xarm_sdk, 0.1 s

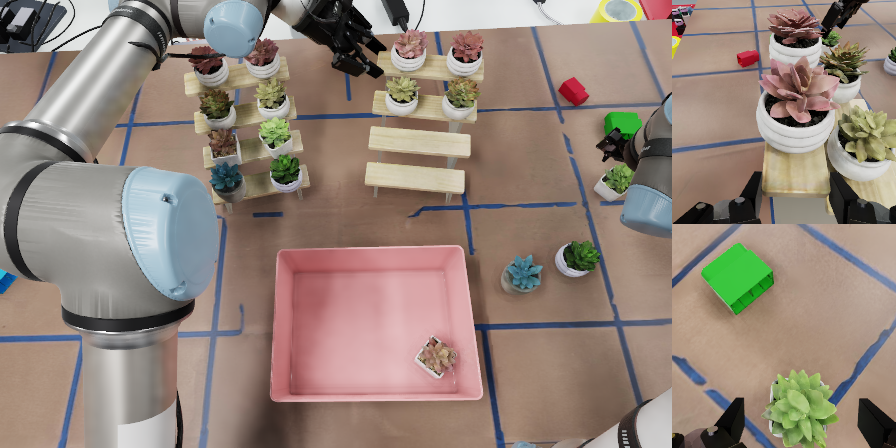R 583 -545 68, 25 -28 -93, -76 -65 0, 84. L 778 -81 178, -12 -76 -64, -99 15 0, 51. Camera 165 -18 802, 41 3 -91, -1 -100 -4
right.set_servo_cartesian([582.9, -545.0, 68.4, -179.7, -21.9, -49.4])
right.set_gripper_position(812)
left.set_servo_cartesian([778.2, -81.2, 178.1, -180.0, -50.1, -98.9])
left.set_gripper_position(499)

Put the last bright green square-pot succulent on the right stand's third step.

right.set_servo_cartesian([582.5, -546.1, 43.5, -179.7, -21.9, -49.4])
right.set_gripper_position(813)
left.set_servo_cartesian([778.3, -81.0, 178.2, -180.0, -50.1, -98.9])
left.set_gripper_position(110)
